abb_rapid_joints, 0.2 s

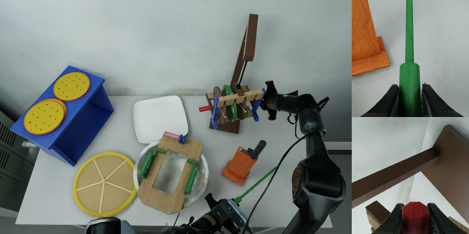R joints -15 115 -95 45 48 34, 531 -311 192, 63 38 -68, -68 -16 -72, 17. L joints -82 113 -62 -63 -27 44, 155 -188 100, 51 -67 -53, -80 -60 -1, 16. Camera -2 -11 944, 51 2 -86, 0 -100 -2
T_ROB_R: MoveAbsJ [-14.9,114.6,-95.5,45.1,47.5,33.5], vmax, fine, tool0;
T_ROB_R: g_MoveTo 17.0;
T_ROB_L: MoveAbsJ [-81.8,112.6,-62.3,-62.8,-27.2,44.4], vmax, fine, tool0;
T_ROB_L: g_MoveTo 16.2;

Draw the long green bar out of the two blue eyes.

T_ROB_R: g_MoveTo 0.0;
T_ROB_L: MoveAbsJ [-83.2,118.9,-67.4,-68.8,-29.3,46.7], vmax, fine, tool0;
T_ROB_L: g_MoveTo 0.0;
